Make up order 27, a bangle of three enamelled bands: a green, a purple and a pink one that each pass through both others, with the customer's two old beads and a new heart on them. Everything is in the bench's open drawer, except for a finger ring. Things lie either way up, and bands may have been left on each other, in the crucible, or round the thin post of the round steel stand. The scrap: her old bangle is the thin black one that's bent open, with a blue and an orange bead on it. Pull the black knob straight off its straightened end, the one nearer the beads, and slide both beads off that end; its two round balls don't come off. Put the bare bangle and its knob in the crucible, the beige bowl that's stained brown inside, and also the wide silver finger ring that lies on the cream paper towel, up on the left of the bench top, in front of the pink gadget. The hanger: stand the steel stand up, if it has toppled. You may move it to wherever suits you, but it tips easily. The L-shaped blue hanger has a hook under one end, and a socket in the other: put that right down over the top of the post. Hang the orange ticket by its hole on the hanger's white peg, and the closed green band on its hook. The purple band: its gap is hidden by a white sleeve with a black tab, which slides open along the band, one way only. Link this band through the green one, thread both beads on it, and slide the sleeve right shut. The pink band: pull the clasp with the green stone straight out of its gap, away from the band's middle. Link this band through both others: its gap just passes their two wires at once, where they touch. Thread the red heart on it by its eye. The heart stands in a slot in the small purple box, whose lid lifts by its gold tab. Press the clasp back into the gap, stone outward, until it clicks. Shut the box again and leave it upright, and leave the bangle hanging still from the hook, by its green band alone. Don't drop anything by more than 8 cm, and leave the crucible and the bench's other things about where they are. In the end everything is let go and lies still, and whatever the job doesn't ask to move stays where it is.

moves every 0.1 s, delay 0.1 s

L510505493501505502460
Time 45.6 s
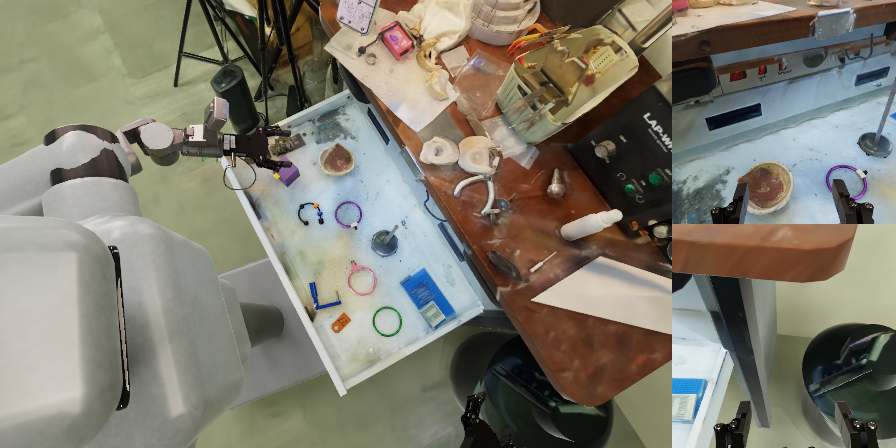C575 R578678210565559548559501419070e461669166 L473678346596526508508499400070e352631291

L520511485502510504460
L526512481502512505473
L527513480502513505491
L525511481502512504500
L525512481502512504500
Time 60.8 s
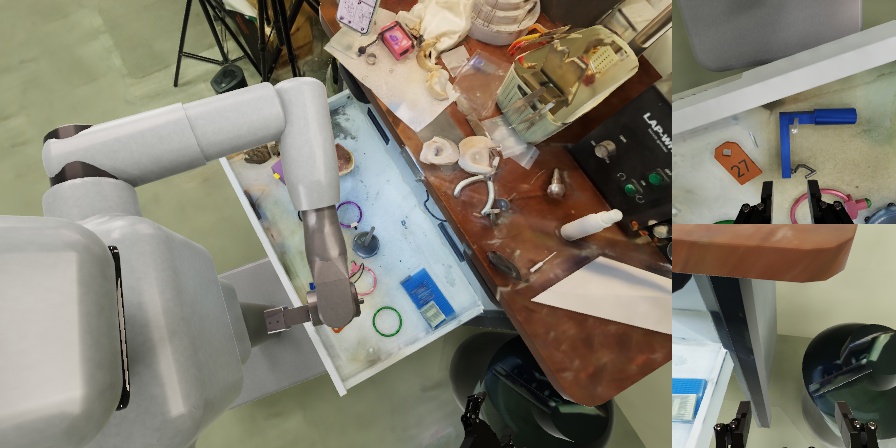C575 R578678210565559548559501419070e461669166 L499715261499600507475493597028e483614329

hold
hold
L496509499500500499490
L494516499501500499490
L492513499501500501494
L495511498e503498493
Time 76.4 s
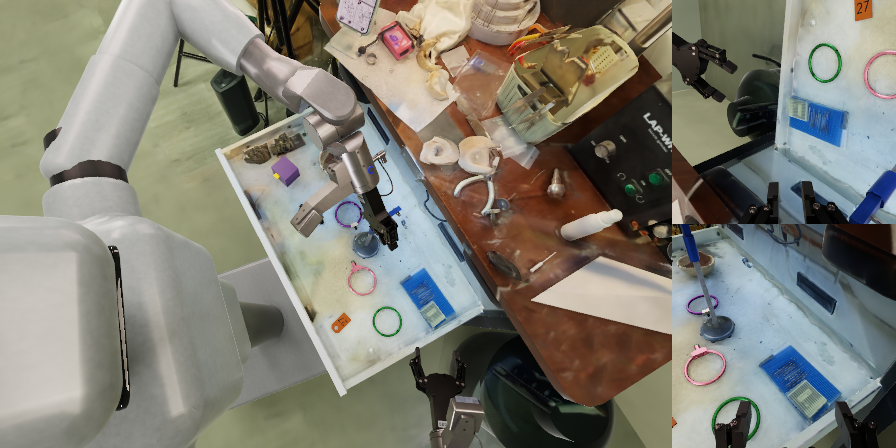C575 R552686236506550586600500493070e474655146 L527667287538573443454568557018e435604371

Re504488488 L501518484509500506500e528507490
R498503499 L502517484507500505500
L503526486510499507500
L501528482509500507500
Re503490491 L501530484509499507500
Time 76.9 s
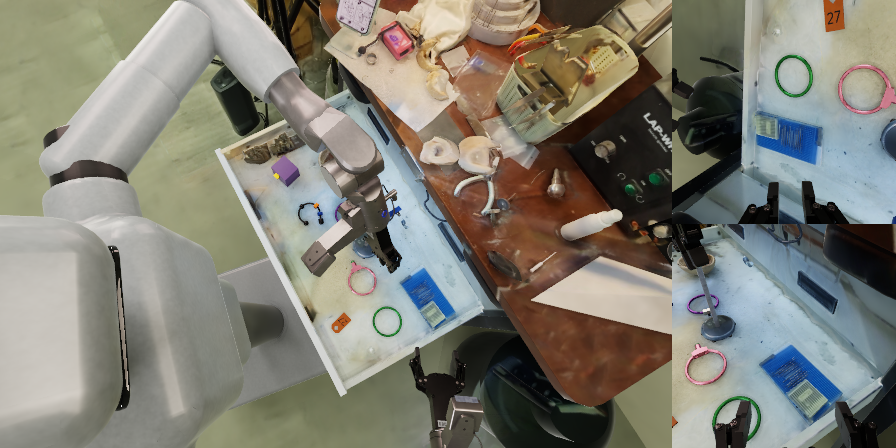C575 R552686237506550586600500493070e475653144 L528679278528586459446550568018e452607364

Re503490490 L501532485510498507500
R499502499 L501533483510499507500e532515473
L501533483510499507500e531517470
L502532482510499507500
L502531483510499507500
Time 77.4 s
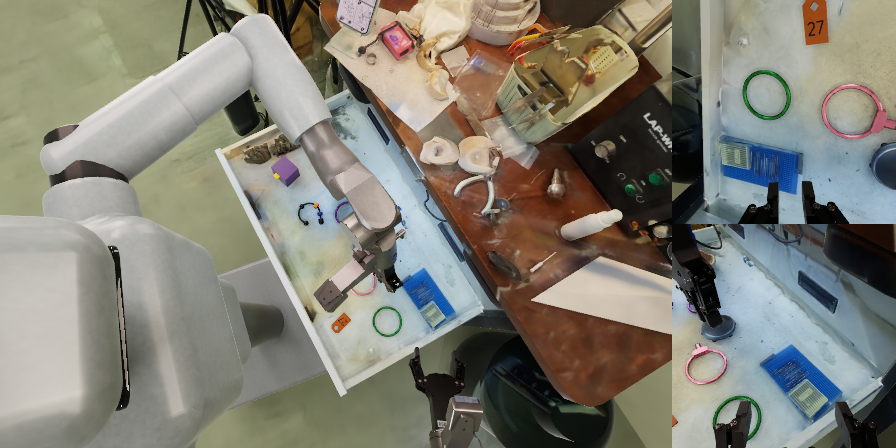C575 R552686237506550586600500493070e476651142 L528695270517595475439530573018e468612351

L502532484510499507500
Re502493494 L502530486509499507500
Re502493494 L501525488507499506500
L501519491506499504500
L501512495504499502500e510497481
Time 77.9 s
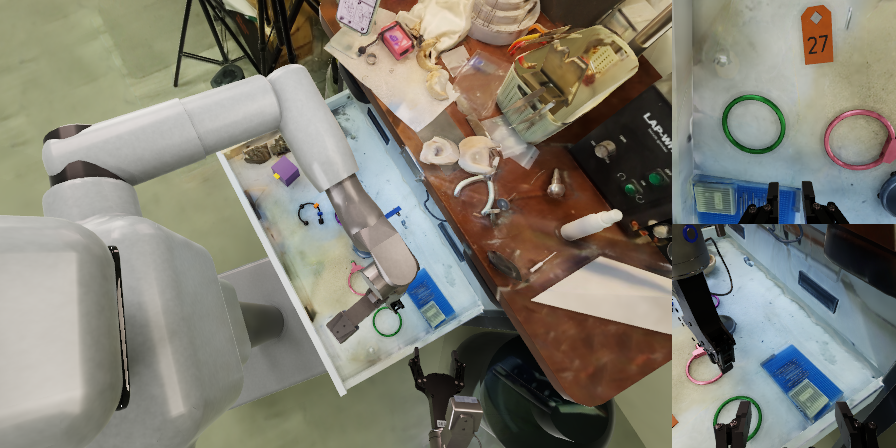C575 R552687236506550586600500493070e477649141 L529708264507599489436513576018e480617335

L501510496503499502500e509495483
L503509498504499502500
L502509497504500502500
L500508497503500502500
L500507498
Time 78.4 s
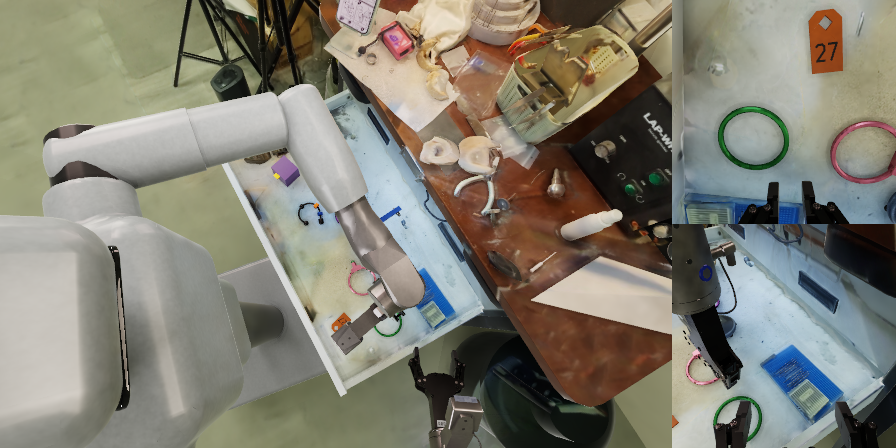C575 R552687237506550586600500493070e477649141 L530714261502600496435504576018e484617326

L500506498502499501500
Re501495496 L500506498502499501500e504497489
Re501495496 L500506497502500501500e504497488
L502503501
hold
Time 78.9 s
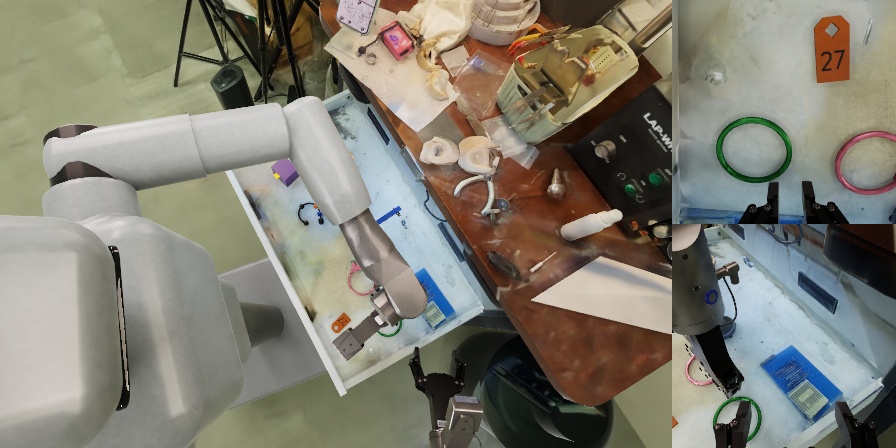C575 R552686237506550586600500493070e477648140 L530717259500600499434501575018e486617321

hold
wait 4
L500503500501500501495
L499505499501500501495
L497506497
L497506497
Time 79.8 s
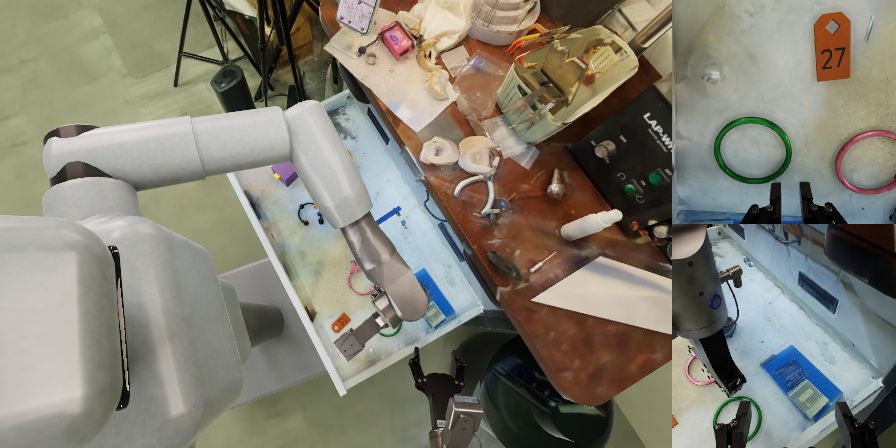C575 R552686237506550586600500493070e478648140 L530718259500600500434500576014e486617320

L498506497
L498506498
L497506498
L497506498
L498506498
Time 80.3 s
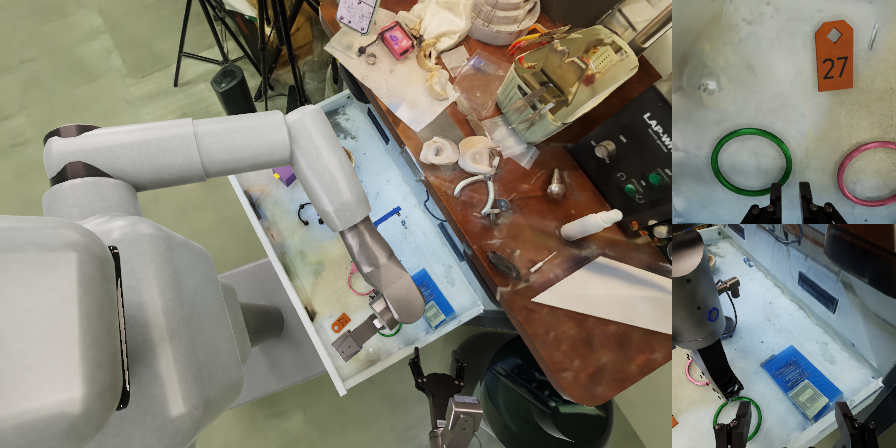C575 R552686237506550586600500493070e478648140 L529721258500600500435499576014e486619319

L498506498
L498506497
L497506497
L498506498
L498507499
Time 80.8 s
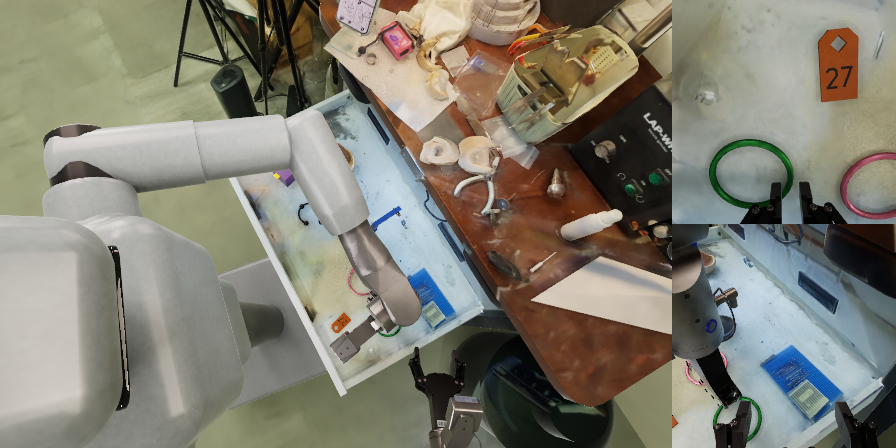C575 R552686237506550586600500493070e478648140 L528723257500600500435499576014e486620318

L499506499
L499506499
L499507499
L499506499
L499505499
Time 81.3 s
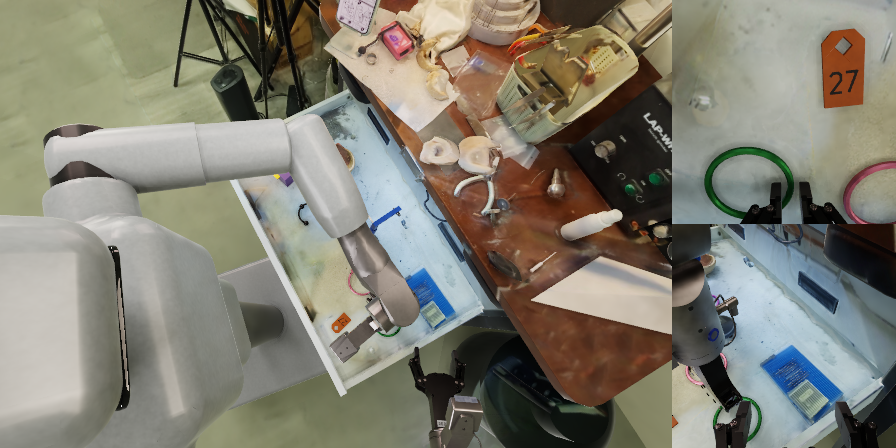C575 R552686237506550586600500493070e478648140 L528727257500600501434499575014e485622317

L499506499
L499507499
L499506499
L500500500
L500500500
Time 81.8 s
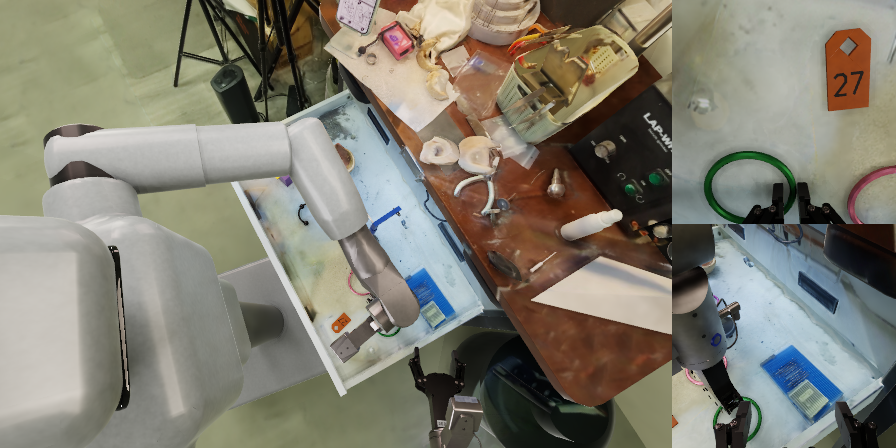C575 R552686237506550586600500493070e478648140 L528728257500600500435499576011e485623316

L500499500
L499499500
hold
L500500499500500500486
L500501499500500500486
L500501499500500500494
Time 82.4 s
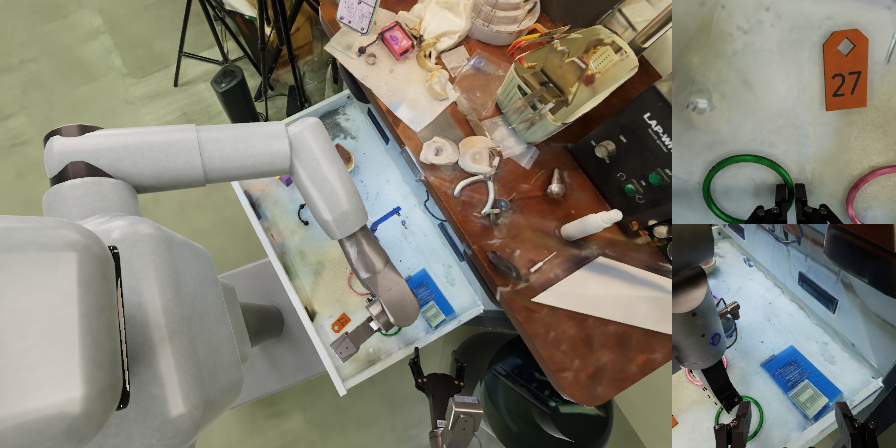C575 R552686237506550586600500493070e478648140 L528728257500600501435499576006e485623317

L500501500500500500494
L500501500500500500494
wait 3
L499486500
L499471501
L502462505496499498494
L503462510493498496494
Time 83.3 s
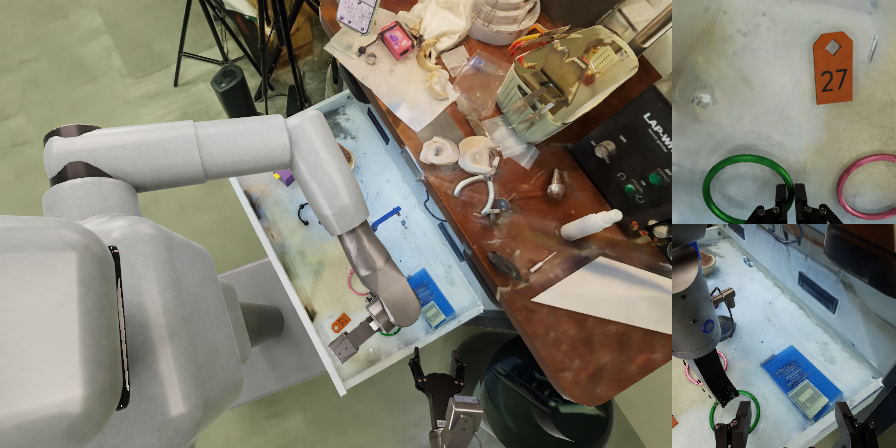C575 R552686237506550586600500493070e478648140 L527721258499600500435500576006e485620320

L501463514492498496494
L501477507495499498494
L501477508494499497494
L499471511490498496494
L501465517489497495494
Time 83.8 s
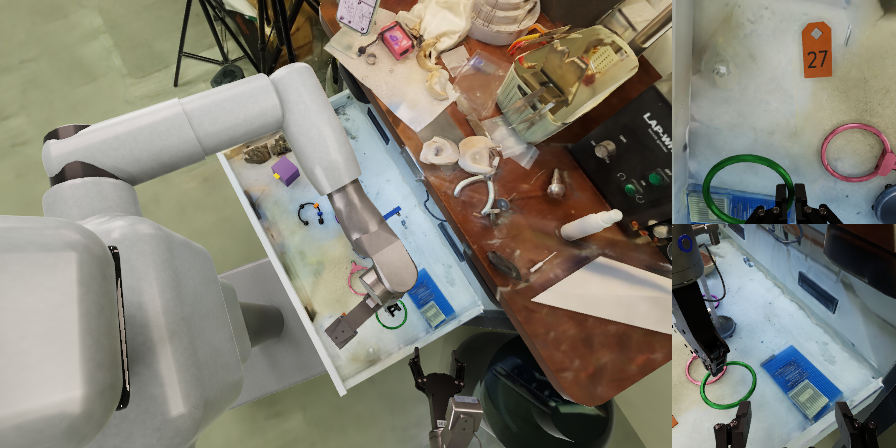C575 R552686237506550586600500493070e478648140 L527709262504599490433510574006e482613333

R495499507501502499500 L501464516489497495494
R491499514503503499500 L500464515488498495494
R485500517504502500500 L501465515488498495494
R483500521504503500500 L500465516488497495494
R480500526505504499500 L500464516488497494494
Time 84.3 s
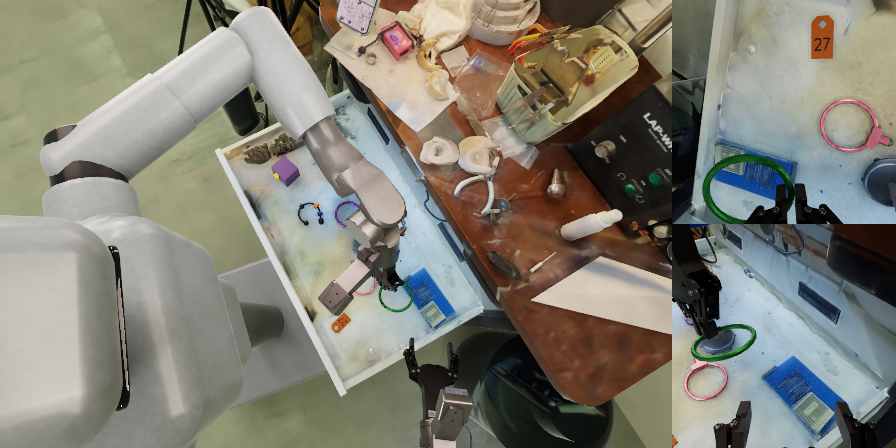C575 R549686242510547588599499489070e473650141 L527691271514594469431532565006e467608354

R477500528506504499500 L500465516489497495494
R475500529507504500500 L500465517488497495494
R475499531507504500500 L501464517487497494494e462503522
R476500529506503500500 L501468517489497495494e465505518
R476499529506503499500 L500475517489497495494
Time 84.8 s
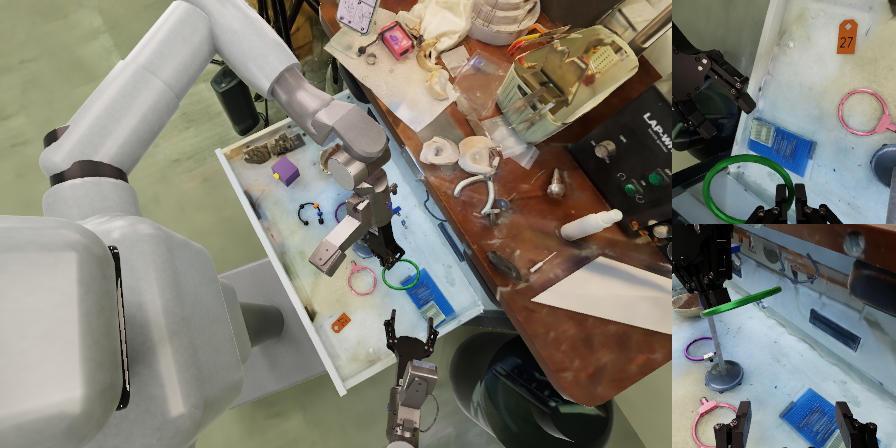C575 R541685254518538591598498481070e464655144 L527676279524585452432550554006e450606365

R477499530506504499500 L500480520488497494494
R476499528506504500500 L499484521489497495494
R477499528506504500500 L499485521489497496494
R476499530507504499500 L499485521488497495494
R477498528507504500500 L500488522489496495494
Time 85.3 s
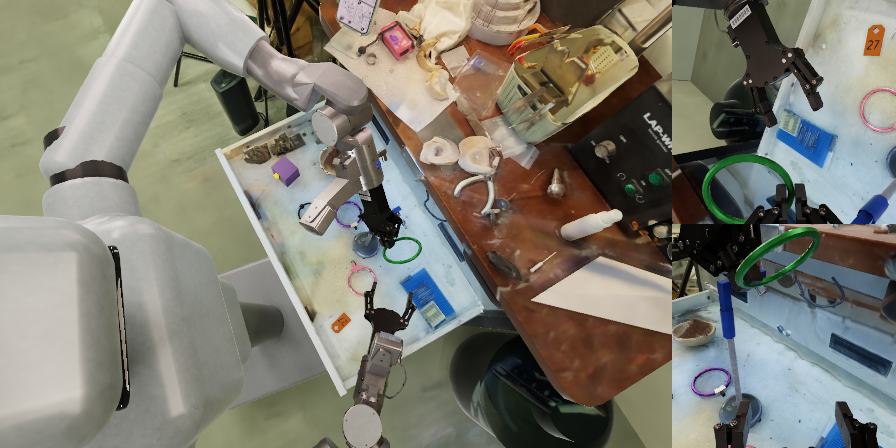C575 R530685269527527592596498472070e454661152 L526665289534569436436567538006e433608371

R479499525506503500500 L500489526487496495494
R481498525505503500500 L499488530484496494494
R488500515503502501500 L500495535483495494494
R494500505 L499501534483495493494
L499518527485495494494
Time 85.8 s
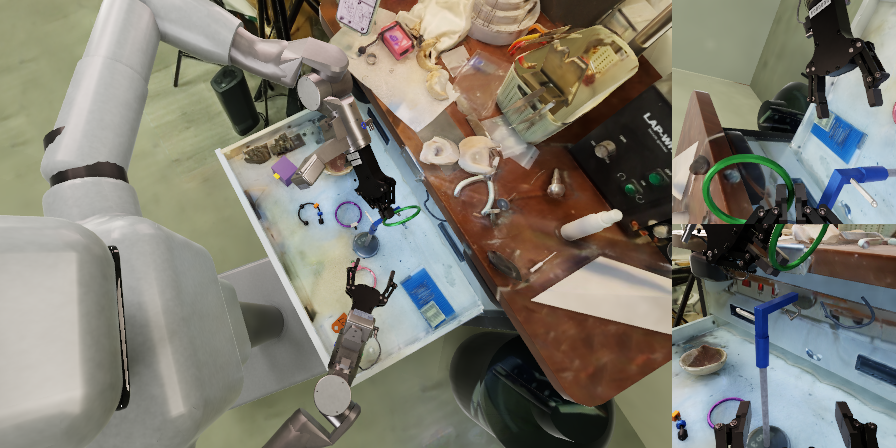C575 R522684280532519593595500467070e447664158 L525660300544547423442580516006e421609373

L499531520486495496494
L498529511490497498494e502522496
L498530508490498498494e505526494
L501528506488497495494
L500528505491497498494
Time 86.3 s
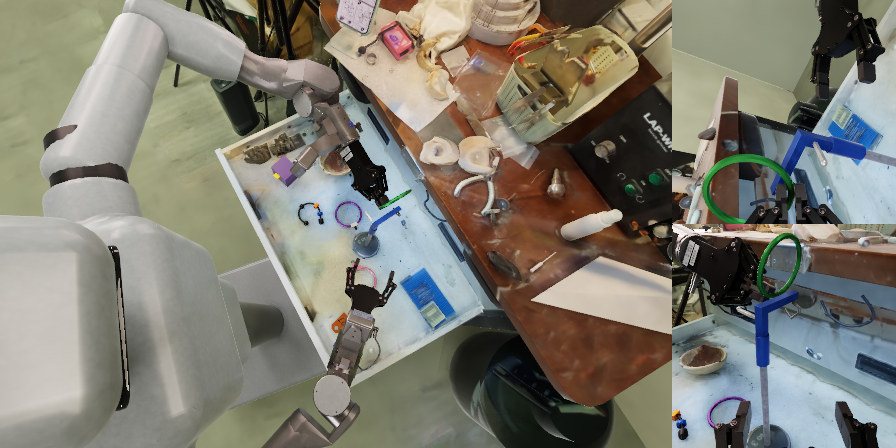C575 R521684280532519593594500467070e447664158 L525672310553521418452587491006e420620371

L500523502492498498494
L501518501493498497494
L500519501494498498494
L501512501496499499494
L502509501496499499494
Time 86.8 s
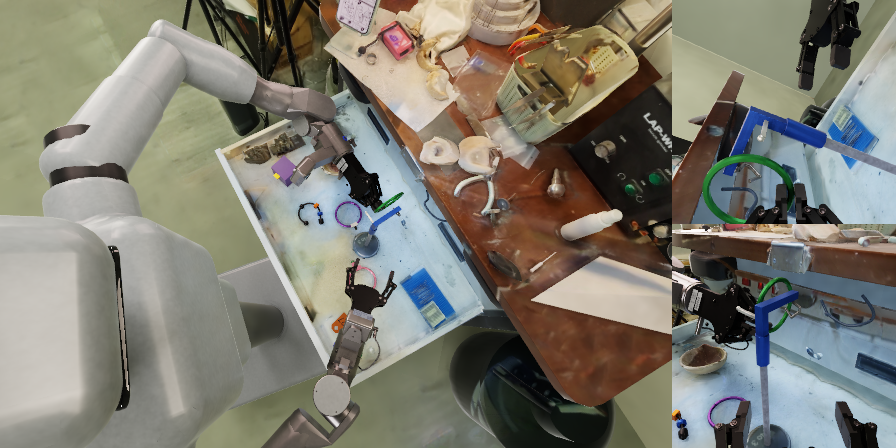C575 R521684280532519593594500467070e447664158 L524683311556509418456587479006e425630367

L502506501496499498494
L501508500497499499494
L502506500
L502504500498500499494
L501503501497499498494
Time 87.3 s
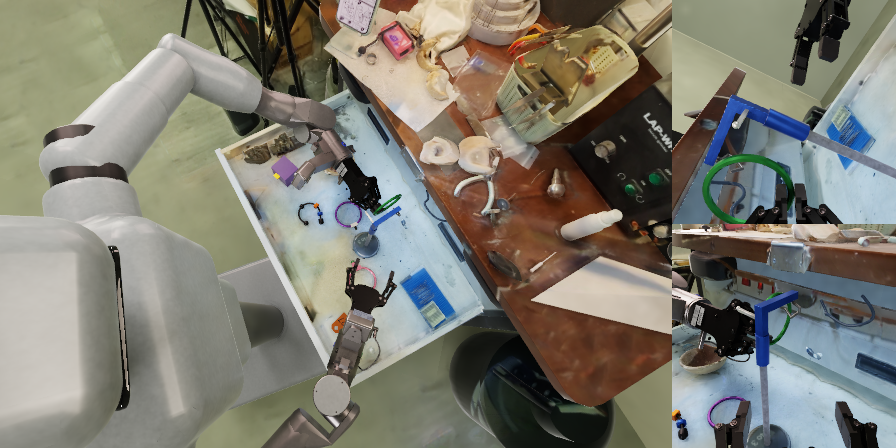C575 R521684280532519593594500467070e447664158 L525687311557504418458587474006e427635364

L501505501497499498494
L501504501
L502500501e505499500
L502498501e504496501
hold
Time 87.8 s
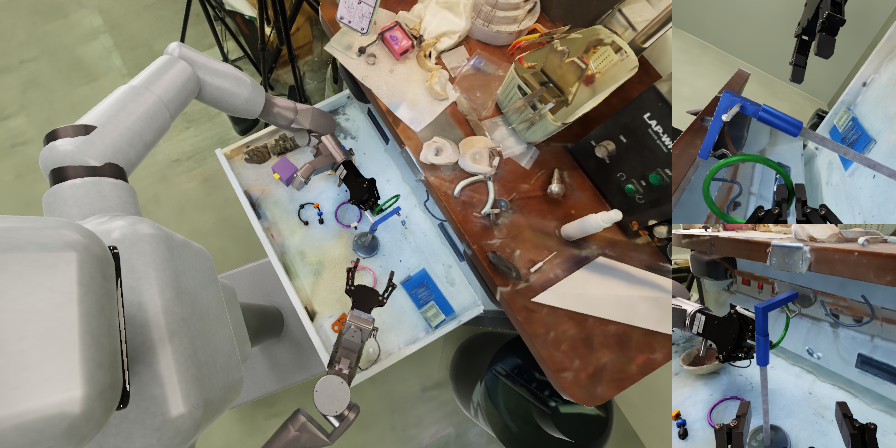C575 R521684280532519593594500467070e447664158 L525689311558500418459587471006e428637363

L502498501
L502498500
L502498500
hold
hold
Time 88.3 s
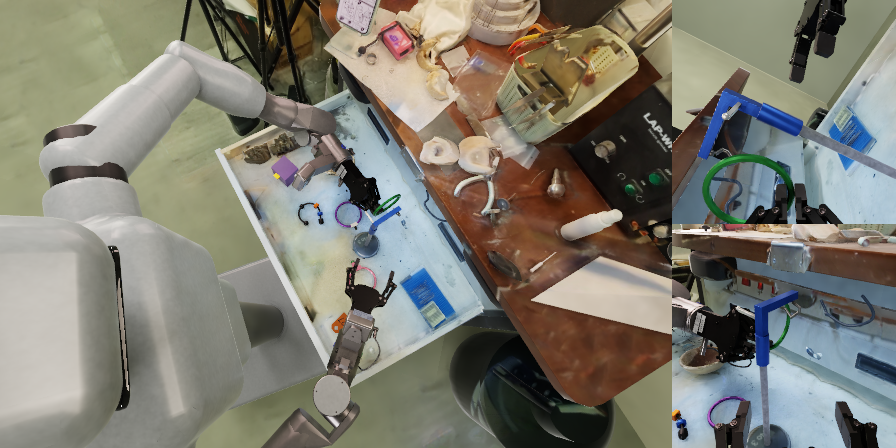C575 R521684280532519593594500467070e447664158 L525689311558500419459587472006e429637363

hold
hold
L501500496
L503500492
L504500490
L505500490
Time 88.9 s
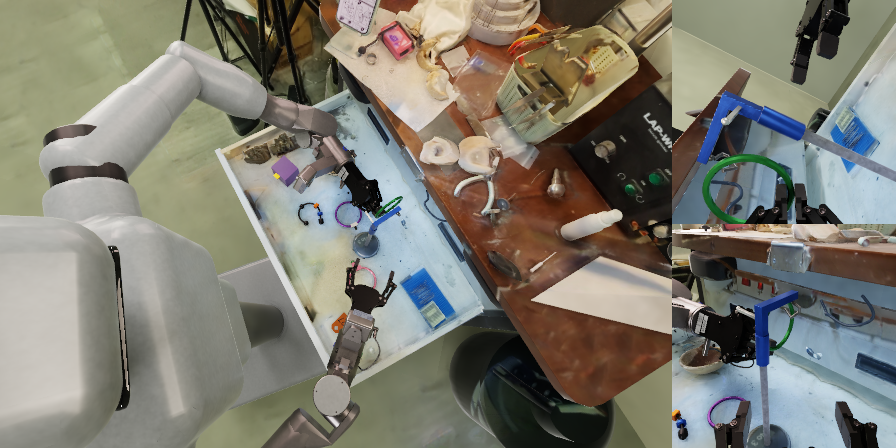C575 R521684280532519593594500467070e447664158 L526689309558500419460587471006e429637363

L503500494
L502501495
L503502496
L503502495
L502504497
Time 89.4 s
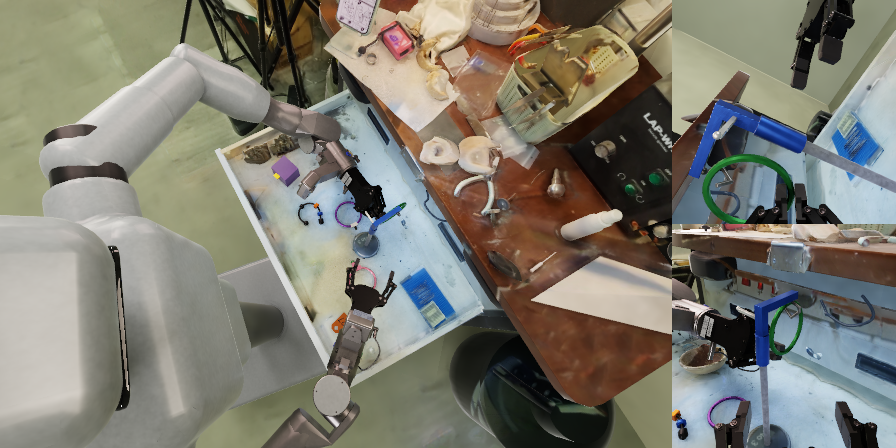C575 R521684280532519593594500467070e447664158 L528689306558500418460587471006e431638362

L501506498e508499499
L501507499e508499499
L500505499
hold
hold
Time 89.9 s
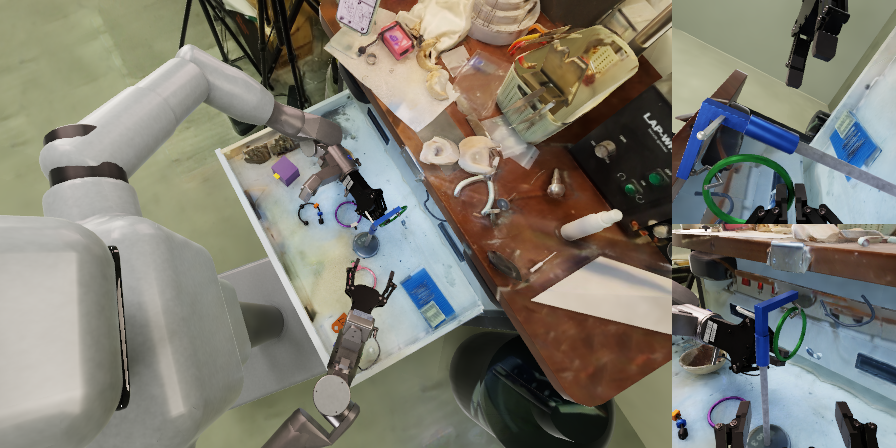C575 R521684280532519593594500467070e447664158 L529691305558500419460587471006e433638361

hold
L500501501500500500514
L500501501500500500512
L500501500500500500509
hold
hold
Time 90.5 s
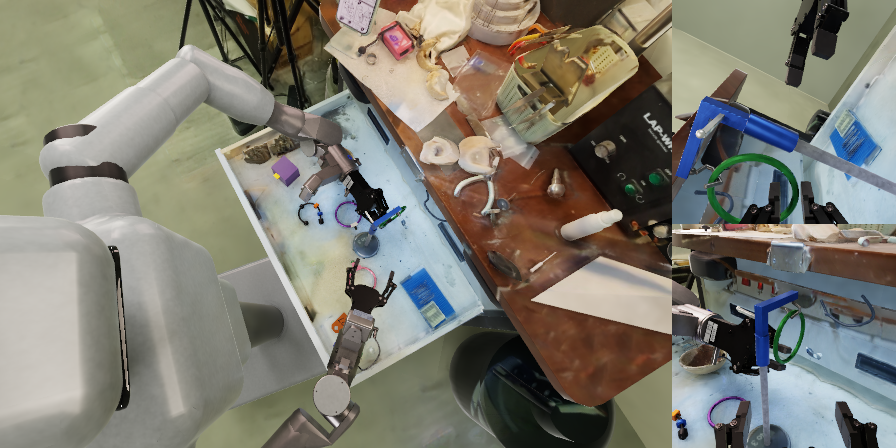C575 R521684280532519593594500467070e447664158 L529691305558500419460587471016e433638361

hold
hold
hold
hold
hold
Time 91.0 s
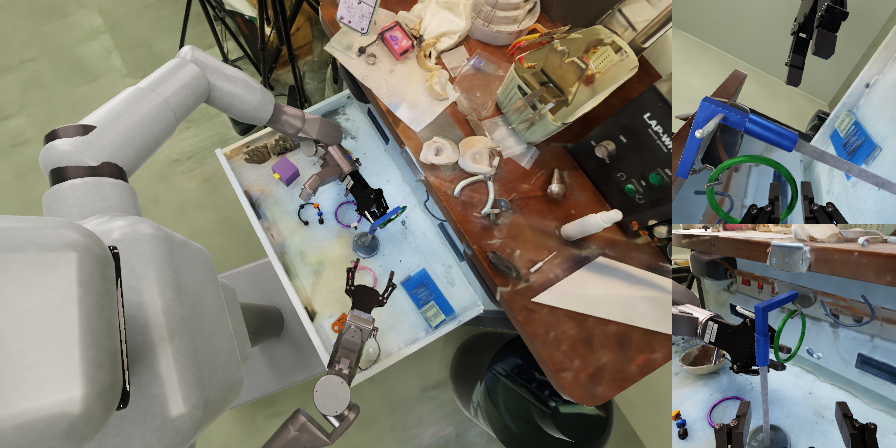C575 R521684280532519593594500467070e447664158 L529691305558500419460587471016e433638362

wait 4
L491500512
L482500524500500501500
L477507525503497509500
L474512518506496515500
L471513509507497517500
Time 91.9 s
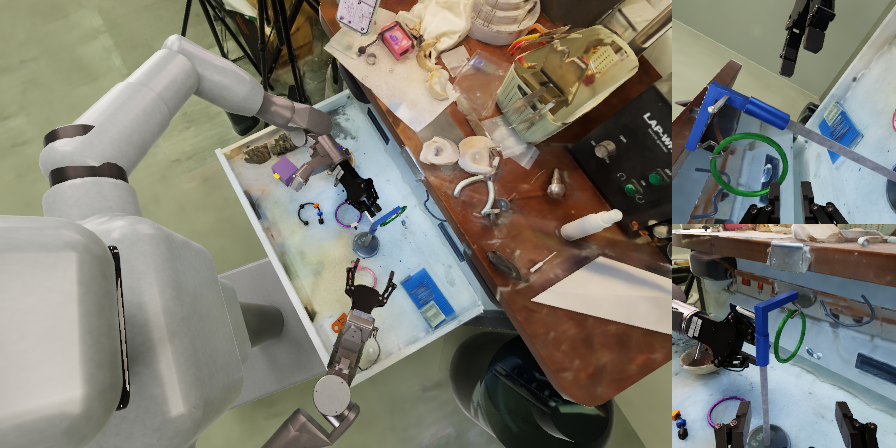C575 R521684280532519593594500467070e447664158 L523692312559504420456585471016e429635364

L473512506506497517500
L473511504506497517500
L474511505506497517500
L474510505506497517500
L474511505507497517500
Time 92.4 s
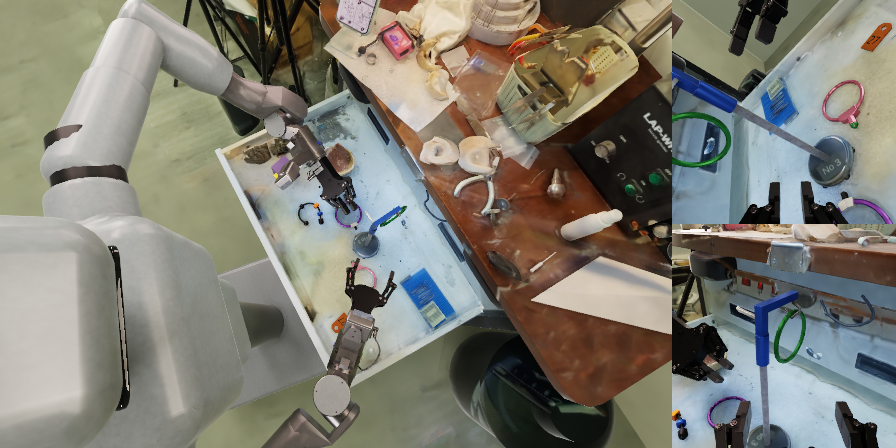C575 R521684280532519593594500467070e447664158 L508701316557535426430567477016e415621370

L474511505506497517500
L475510505506497516500
L475511505506496516500
L475511505506496517500
L475511505506497517500
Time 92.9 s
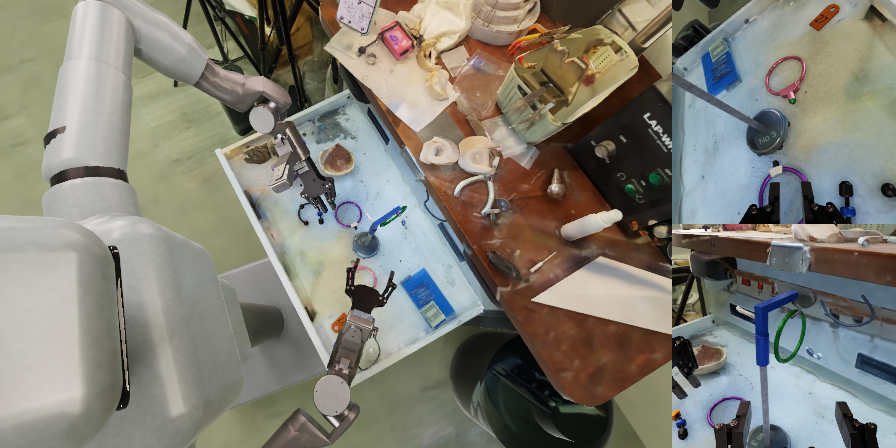C575 R521684280532519593594500467070e447664158 L494708319546560435413544478016e406612371

L476510505506497517500
L475511505506496517500
L477510504506497515500
L486505502504498509500
L489504502503498508500
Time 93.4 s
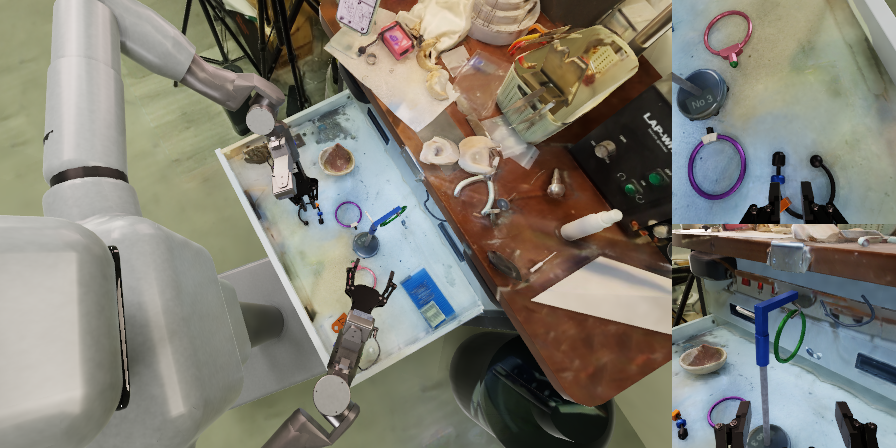C575 R521684280532519593594500467070e447664158 L482714321530577444405520477016e402609371

L487506503503498509500
L488505502503498508500
L490503502502499507500
L494501501501499504500
L497502501501499503500
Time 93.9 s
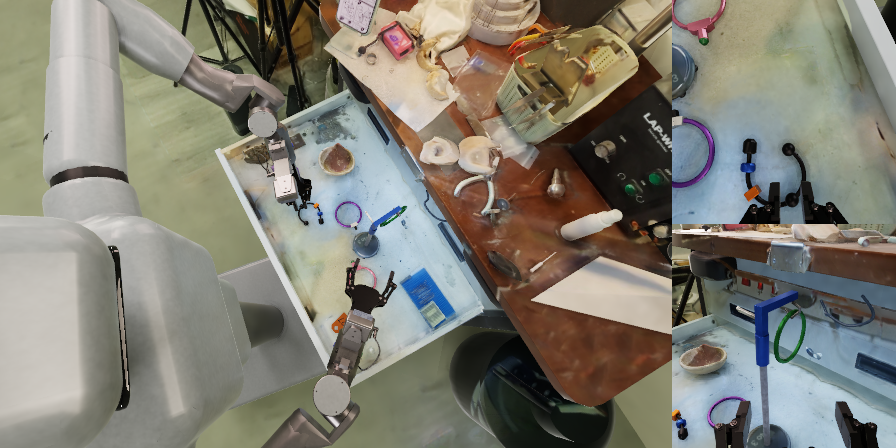C575 R521684280532519593594500467070e447664158 L476717322520583448404508475016e401608371

L496502501501499504500
L495502501502499504500
L495502501502499504500
L495502500501499504500
L496501501
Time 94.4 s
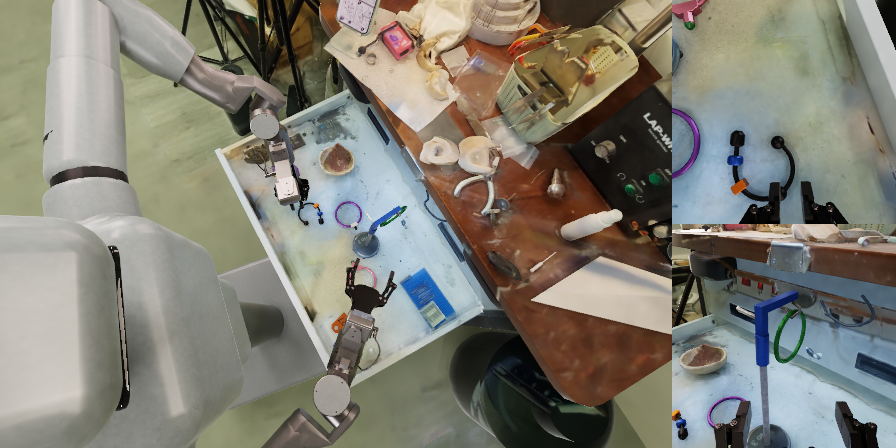C575 R521684280532519593594500467070e447664158 L473718323515586451404502473016e402608371

hold
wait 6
L501502498
L501503496
L501504495
L501505495
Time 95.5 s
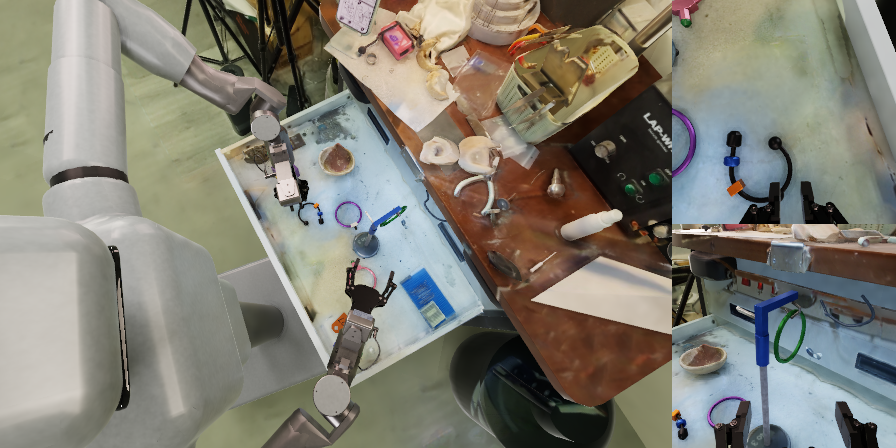C575 R521684280532519593594500467070e447664158 L473719323514586451404500472016e402609371

L501505495
L501505495
L500506496501499501500
L500506496
L501505494
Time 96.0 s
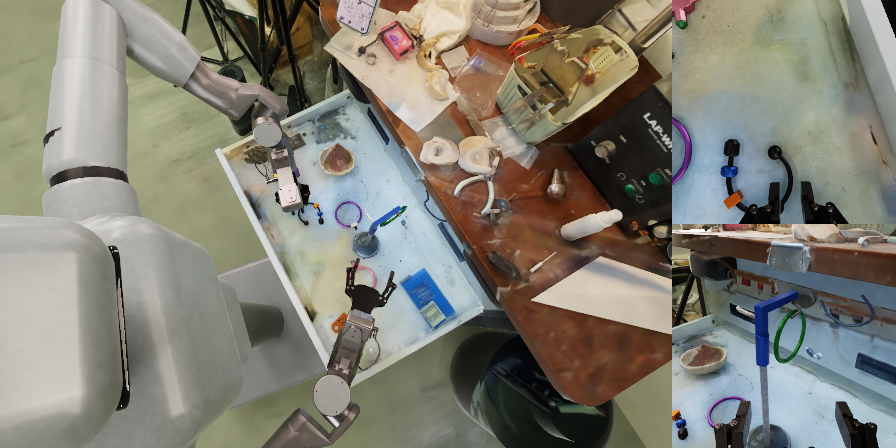C575 R521684280532519593594500467070e447664158 L473721320514587452404500472016e404610371

L501505495
L500506496
L500506498
L500507499
L500507500
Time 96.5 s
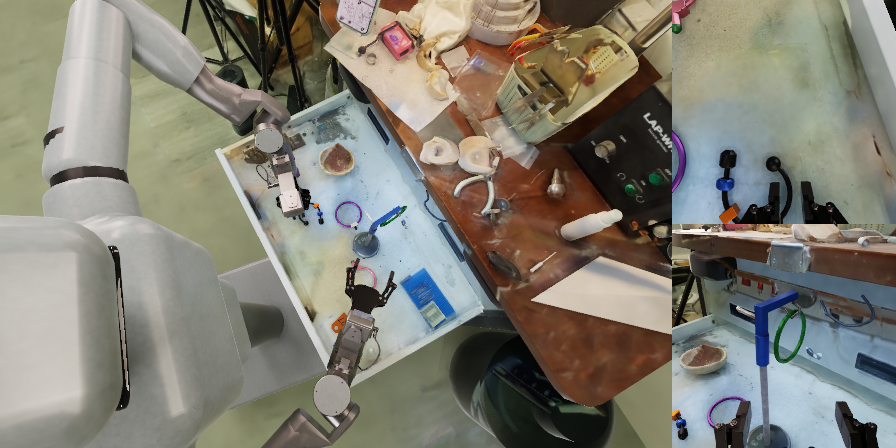C575 R521684280532519593594500467070e447664158 L474723318514586452404500472016e406612371

L499507500
L500506500
L500507500
L500505500
L499505500
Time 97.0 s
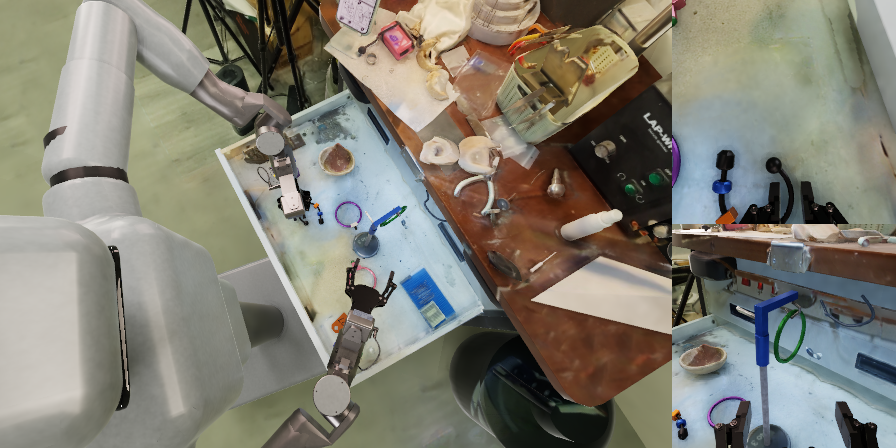C575 R521684280532519593594500467070e447664158 L474726318514587452404500472016e408613371

L499507500
L500500500
hold
hold
hold
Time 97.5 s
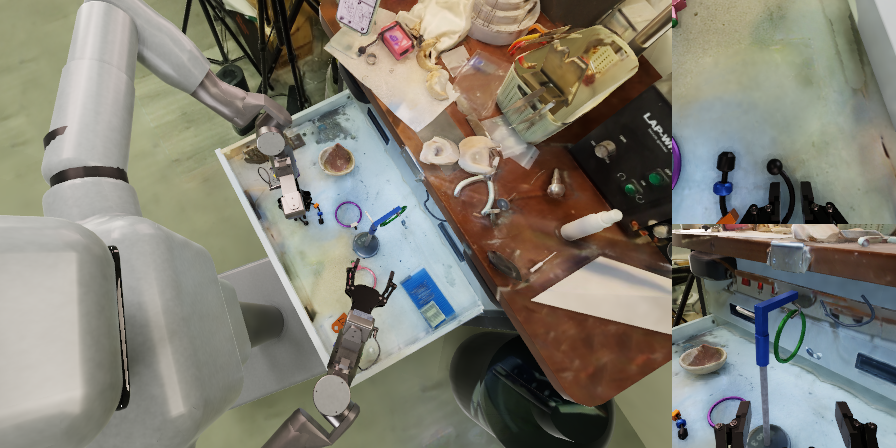C575 R521684280532519593594500467070e447664158 L474726318514586452404500472016e408613371

L500501500500500500483
L501502500500500500483
L501502500500500499493
L500502501500500499495
L499501501500500500495
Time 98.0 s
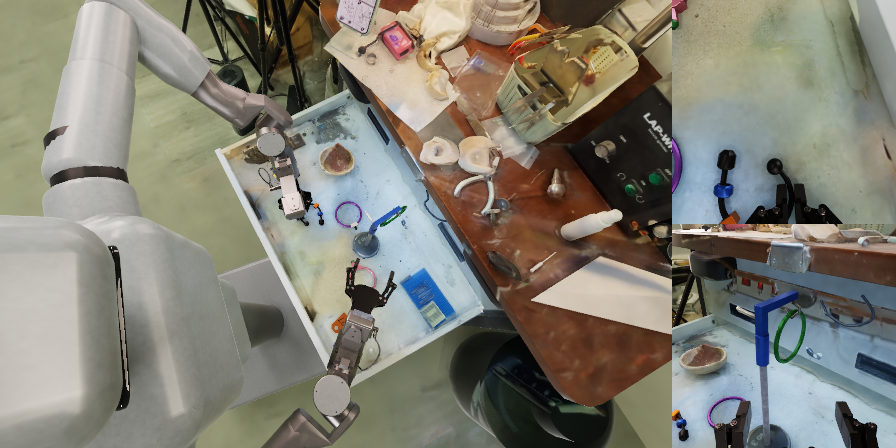C575 R521684280532519593594500467070e447664158 L475726317514586451404500472005e408613371

L499501501500500500495
L499501501
L499501501
L499501501
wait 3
R500500500500500500460 L499486501
R500500500500500500460 L499471501501500501495
R500500500500500500468 L504476500
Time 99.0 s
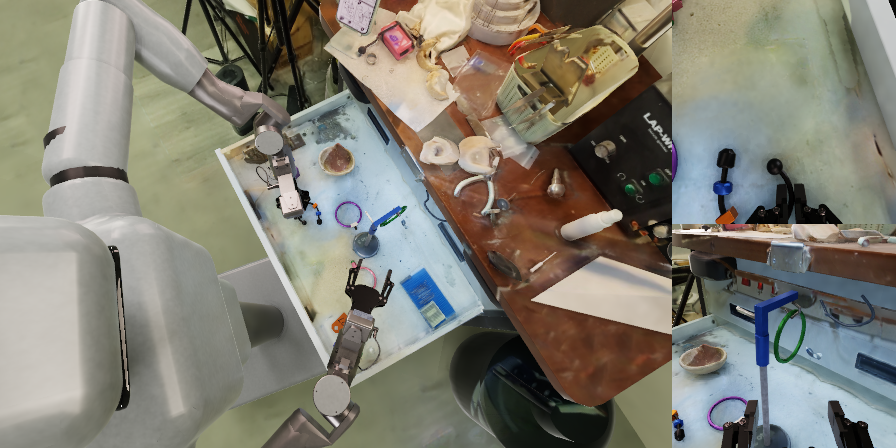C575 R521684280532519593594500467049e447664158 L473724318513587452404499472005e407612371

R500500500500500500487 L508483500507505499495
L506486501513510501495
L511483497514512500495
L510486498515511500495
L509487498515511500495
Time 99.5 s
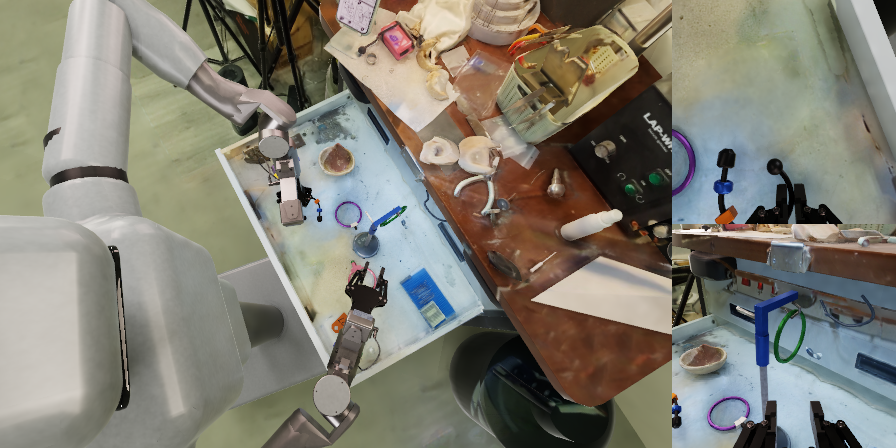C575 R521684280532519593594500467027e447664158 L474717320505595469401500484005e408611372

L509488497514512500495
L509488497514512501495
L507489497515512501495
L507489497515512501495
L506489497514512501495
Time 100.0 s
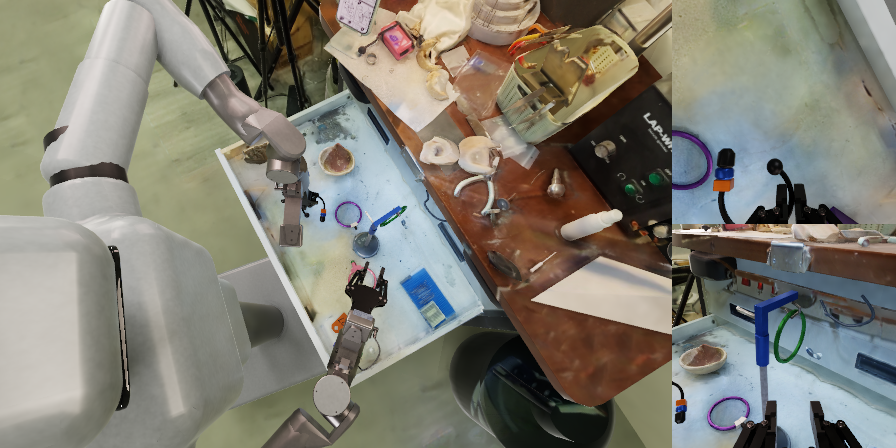C575 R521684280532519593594500467027e447664158 L477712321498600497400498504005e421613372

L507490498514512501495
L506490498515512502495
L506490498515512502495
L507490498515512501495
L506490499516512501495e561467476
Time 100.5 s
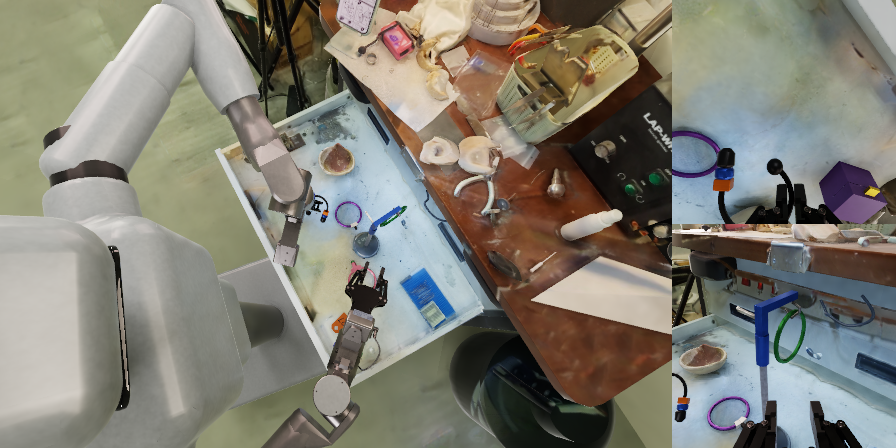C575 R521684280532519593594500467027e447664158 L479707322496597525403490522005e442611367

L507489502517513502495e563462467
L509488504517513501495
L509489504517512501495
L507490503517512502495
L508489503517512502495
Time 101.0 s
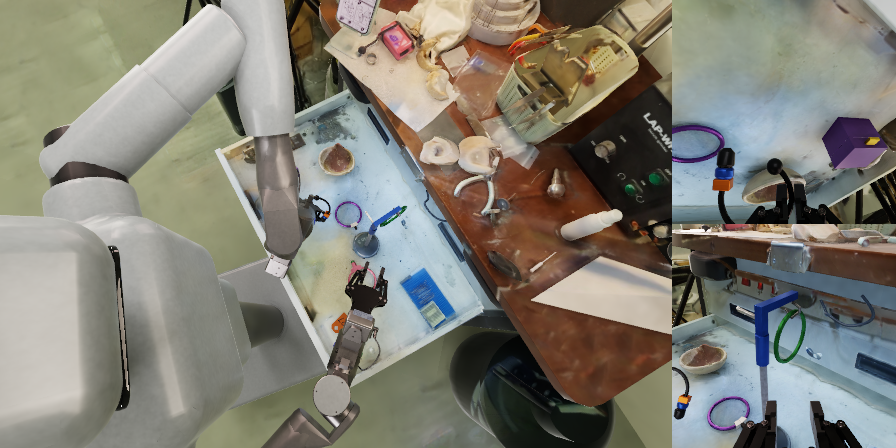C575 R521684280532519593594500467027e447664158 L482703322500585552410478537005e469597350

L508489503516512501495
L508489503516513501495
L507492501509510501495
L508495500501506499495
R494504509 L506498499490502499495e488483518
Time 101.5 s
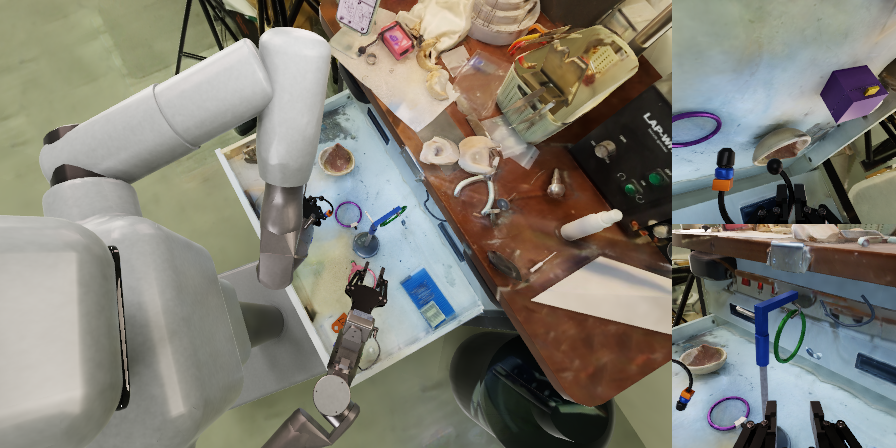C575 R521684280532519593594500467027e446664158 L485699323509572568418467547005e482588330

R487508518501499499500 L503501498483499499495e476481537
R480510525503498499500 L504499500483497498495
R480512527503499499500 L502501499484497498495
R483510523 L502500497488498498495
R483510524502499500500 L502500497488498499495
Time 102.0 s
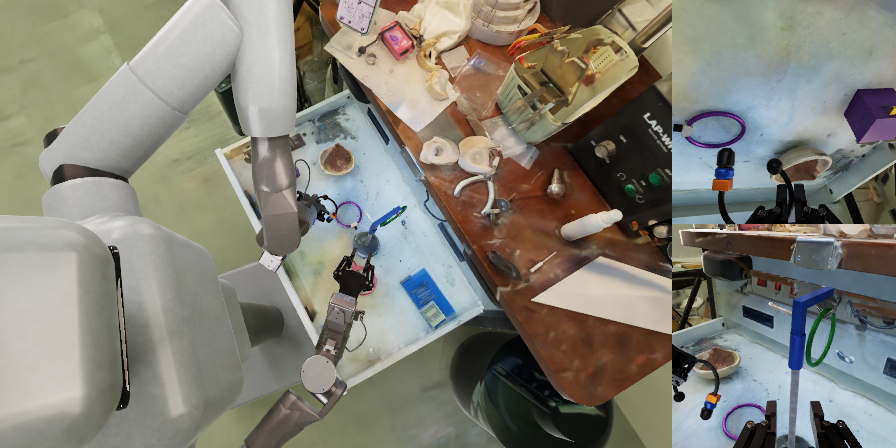C575 R514689289532516594595499468027e445666164 L487700322511587548417482552005e470583346

R481510526503498500500 L504501496485498499495
R482510523 L503500498487498498495e464509534
R486508520501499499500 L503500498486498498495e456515535
R488507518 L501502495484497499495
R491506513501499500500 L503500498488497499495
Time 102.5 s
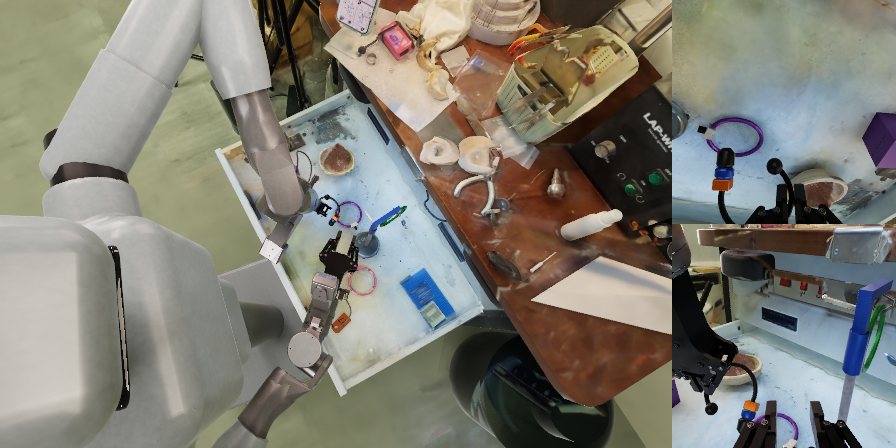C575 R506693300530513595595499470027e443668170 L488701321512596526415497553005e452587362

R497502506 L504500498487498499495e459519521
L506501497483498498495e447525523
L504502497481496498495
L505501497481496497495
L505501498481496498495e457518507
